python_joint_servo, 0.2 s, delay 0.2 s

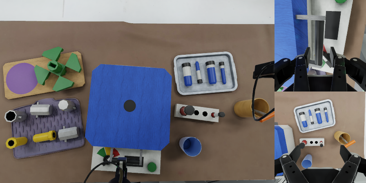R joints -3 -3 7 -89 -2 91 13, 556 -361 395, 10 -3 -99, -14 -99 2, 88. L joints -30 -29 -29 -141 0 127 38, 282 46 200, 28 -2 -96, -96 3 -28, 42. Camera 444 9 851, 16 -2 -99, 0 -100 2
right.servo_j([-0.046, -0.053, 0.123, -1.547, -0.037, 1.591, 0.235])
right.gripper.move(0.088)
left.servo_j([-0.532, -0.503, -0.505, -2.461, -0.006, 2.209, 0.659])
left.gripper.move(0.042)

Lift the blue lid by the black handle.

left.servo_j([-0.528, -0.491, -0.524, -2.473, 0.024, 2.247, 0.663])
